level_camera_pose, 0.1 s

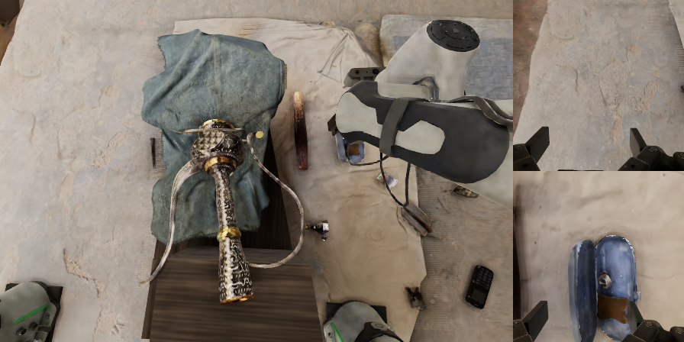R 259 606 242, 0 100 0, 100 0 5, 86. L -721 303 82, 3 89 46, 100 -1 -4, 88. Camera 685, -2 98 20, 100 2 0
R565652311500600500600500505086 L320576270503589546600499496088

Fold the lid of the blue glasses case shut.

R565654311502600500600498505086
